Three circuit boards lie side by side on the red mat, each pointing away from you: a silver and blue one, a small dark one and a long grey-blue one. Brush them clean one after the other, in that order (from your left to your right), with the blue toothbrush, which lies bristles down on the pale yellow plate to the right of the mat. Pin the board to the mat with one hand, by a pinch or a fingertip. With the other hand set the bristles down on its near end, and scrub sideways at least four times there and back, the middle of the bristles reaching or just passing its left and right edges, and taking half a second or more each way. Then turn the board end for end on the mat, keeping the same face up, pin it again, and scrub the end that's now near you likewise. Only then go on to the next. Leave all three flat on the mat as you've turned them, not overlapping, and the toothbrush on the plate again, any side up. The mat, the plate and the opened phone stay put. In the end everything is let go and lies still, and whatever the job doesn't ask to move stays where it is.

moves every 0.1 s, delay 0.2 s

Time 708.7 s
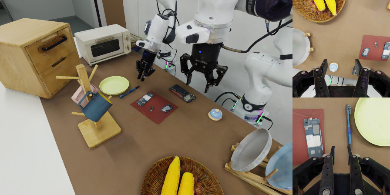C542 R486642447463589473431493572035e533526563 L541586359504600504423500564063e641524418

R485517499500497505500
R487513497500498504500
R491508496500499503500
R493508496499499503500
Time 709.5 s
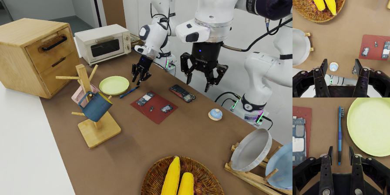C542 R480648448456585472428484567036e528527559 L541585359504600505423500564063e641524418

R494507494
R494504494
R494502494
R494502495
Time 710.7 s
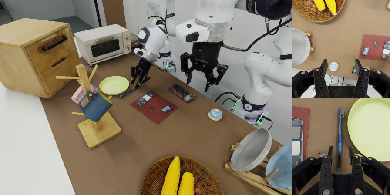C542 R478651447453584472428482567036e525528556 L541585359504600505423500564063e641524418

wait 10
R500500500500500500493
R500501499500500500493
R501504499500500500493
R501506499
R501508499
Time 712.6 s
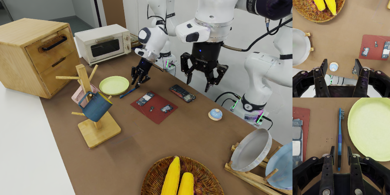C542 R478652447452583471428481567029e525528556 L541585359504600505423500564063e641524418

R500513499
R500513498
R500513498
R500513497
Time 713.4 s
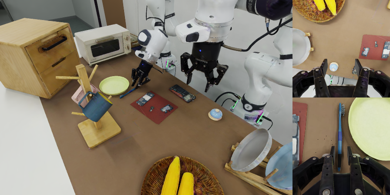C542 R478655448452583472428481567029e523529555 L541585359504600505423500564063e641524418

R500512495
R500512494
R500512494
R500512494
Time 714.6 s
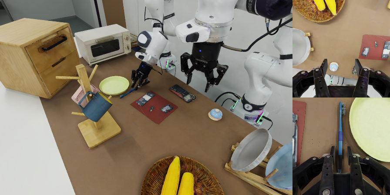C542 R478657447451582471428481567029e522530553 L541585359504600505423500564063e641524418

R501500500500500500490
hold
hold
hold
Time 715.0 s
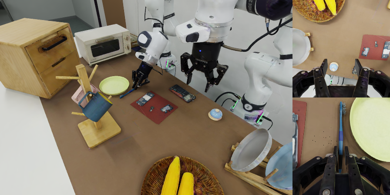C542 R478657447451582471428481567018e522530553 L541585359504600505423500564063e641524418

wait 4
R500501500
R500502500
R500502500500500500483
R500502500500500500483
R500502500500500500484
R500502500500500500493
R500502500500499500493
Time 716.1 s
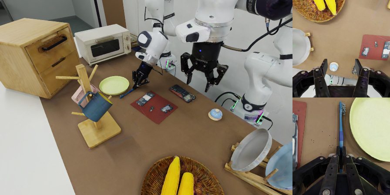C542 R478657447451582471428481567008e522530553 L541585359504600505423500564063e641524418

R500502500500499500493
hold
hold
hold
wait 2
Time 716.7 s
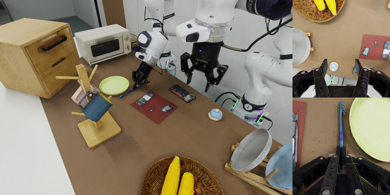C542 R478657447451582471428481567008e522530553 L541585359504600505423500564063e641524418

hold
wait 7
R500501500506502494493
R500500500511503489493
R499500499516503486493
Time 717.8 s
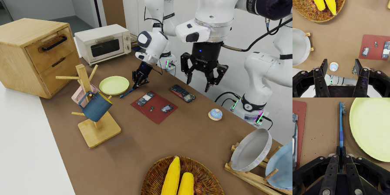C542 R478657447451583471429481567008e522530553 L541585359504600505423500564063e641524418

R499500499518503485493
R499500498519503484493
R500501497520503483493
R501500496510500483493
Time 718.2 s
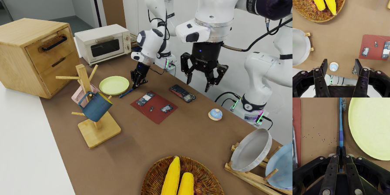C542 R477657448463592487430482569008e520530552 L541585359504600505423500564063e641524418

R503500495501499483493
R504499497492498481493
R505497498487497481493
R506496499484497480493
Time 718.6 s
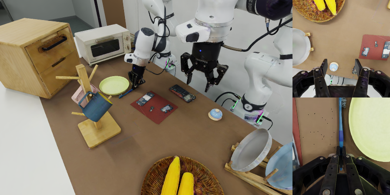C542 R477658447477597493429488570008e517532550 L541585359504600505423500564063e641524418

R506495502483497481493
R507495504483497482493
R508494504482497483493
R508494504482497483493
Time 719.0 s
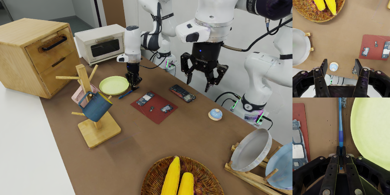C542 R477658445501597474430519569008e515531552 L541585359504600505423500564063e641524418

R509494503482497483493
R508494501482497483493
R509494499482497482493
R510494496482497483493
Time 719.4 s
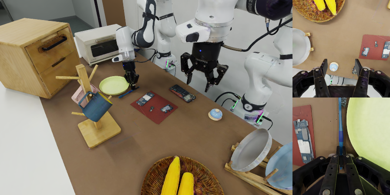C542 R477658446518588457436544563008e513531554 L541585359504600505423500564063e641524418

R510494494483497484493
R509495493487497489493
R509495492491496493493
R509495492495496496493
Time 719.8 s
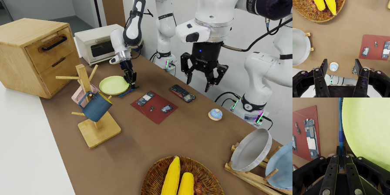C542 R477657447530578445445561556008e510532556 L541585359504600505423500564063e641524418

R509495492496497498493
R509495493496497498493
R509495493496497498493
R507496494497498499493
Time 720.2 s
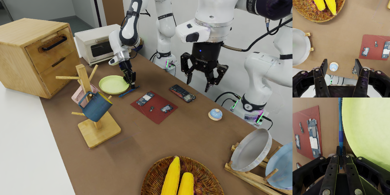C542 R478657446532576444445563555008e508532556 L541585359504600505423500564063e641524418

R503496496
R500496497
R499496499
R498497499
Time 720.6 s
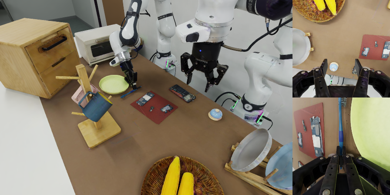C542 R480657445534574443445565552008e507533556 L541585359504600505423500564063e641524418

R499498500
hold
hold
hold
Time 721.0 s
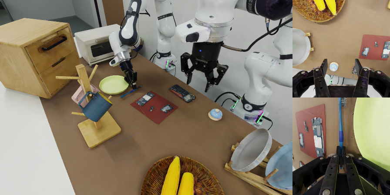C542 R480656445534574442445566551008e507533556 L541585359504600505423500564063e641524418

L494502506501500501464
L488505513502501502464
L479510523503501503465
L471514532504501504481
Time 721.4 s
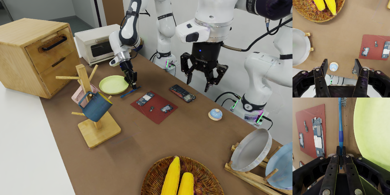C542 R480656445534574442445566551008e507533556 L541586360504600504424500564046e641524418

L466517537505500504500
L472514530505499503500
L471516529506498503500
L469517529506498504500
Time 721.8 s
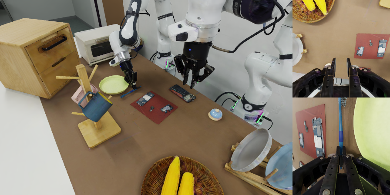C542 R480656445534574442445566551008e507533556 L535589367502600505426498567027e640524418

L465519533506498504500
L472516527505498503500
L471517528506498503500
L469518529506497503500
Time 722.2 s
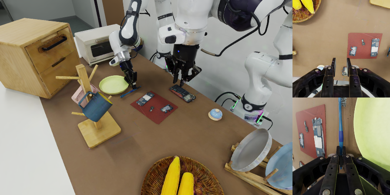C542 R480656445534574442445566551008e508532556 L526594376499600509427493568027e638525418

L465521533507497504500
L471517527506497503500
L471519528506498503500
L469519528506498503500
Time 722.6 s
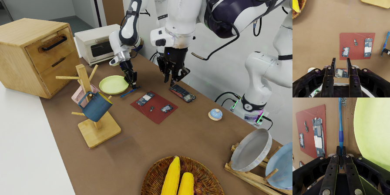C542 R480656445534574442445566551008e508532556 L519599384496599512428489569027e635525417

L466522532507498503500
L472518526506497502500
L471520527506497503500
L468521527506498503500
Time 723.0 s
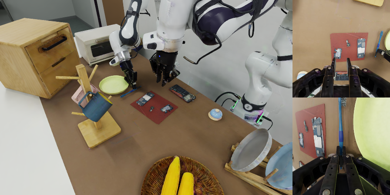C542 R480656445534574442445566551008e508532556 L512605391494599514429485569027e631526416

L465523531507498503500
L472519526507498502500
L470520526507497502500
L468520527507497503500
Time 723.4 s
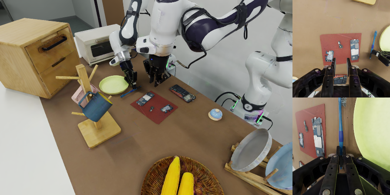C542 R480656445534574442445566551008e508532556 L505611398491598517431481570027e626527415

L464522530507498504500
L470518525507498503500
L469520525507498502500
L467521526507497502500
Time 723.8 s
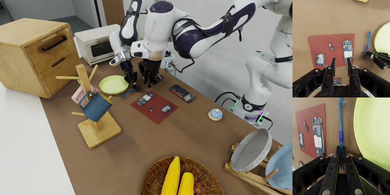C542 R480656445534574442445566551008e508532556 L498617405488597520432477570027e622529414

L463523529508497503500
L468518525507497502500
L467520525507498502500
L465521525508498503500
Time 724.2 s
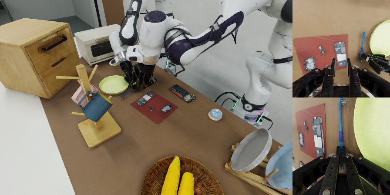C542 R480656445534574442445566552008e508532556 L492624411486597522434474570027e617531413

L462525528508498503500
L468520523508497502500
L468523523508497502500
L467524524508497503500
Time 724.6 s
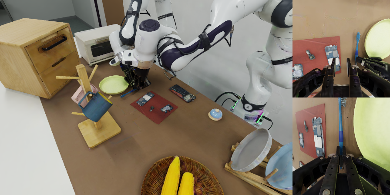C542 R480656445534574442445566552008e508532556 L485632418484595526435470570027e610535412

L466525525508498503500
L470522523508498502500
L473520520507498502500
L476517516507497501500
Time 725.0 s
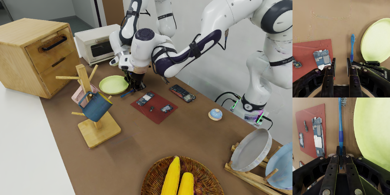C542 R480656445534574442445566552008e508532556 L479640424482594528437467570027e605539411

L478514514506497501500
L480512512506497501500
L481510511506497501500
L483508510506497501500
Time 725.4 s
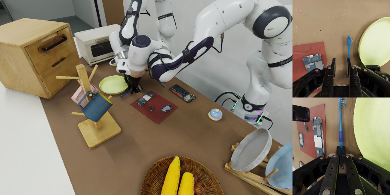C542 R480656445534574442445566552008e508532556 L476645427481593530437465569027e600542410

L485505508505497501500
L486504508505497500500
L486504508505498500500
L486506508505497500500
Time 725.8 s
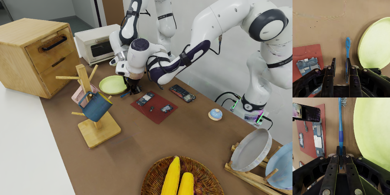C542 R480656445534574442445566552008e508532556 L474648429480593531437464569027e598544410

L486506507505497500500
L487504506504497500500
L488502505504497500500
L489500504504497500500
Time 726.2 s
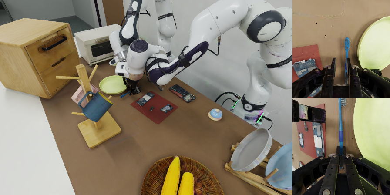C542 R480656445534574442445566552008e508532556 L474650430480593531438464569027e597545410

L489499503504497500500
L489499502504497500500
L491500503504497500500
L494500503503498500500
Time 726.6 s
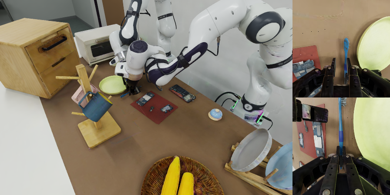C542 R480656445534574442445566552008e508532556 L472650430480593532437463569027e596545410

L497500502
hold
hold
L502499499
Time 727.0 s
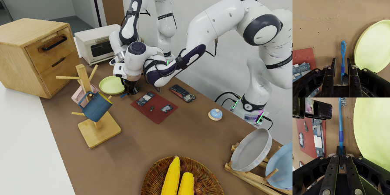C542 R480656445534574442445566552008e508532556 L470650431479592533436461567027e595547409

L502499499
L503499500
L503500500
L503500500
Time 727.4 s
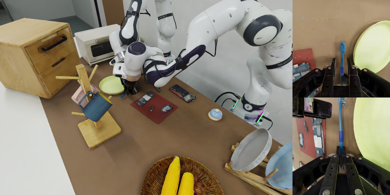C542 R480656445534574442445566552008e508532556 L470650431479592534436461566027e595547409

L503500500
L503500500
L503500500
L503500500
L503500500
L503500500
L503500500
L503500500
L502499500
L502499499
L501498499
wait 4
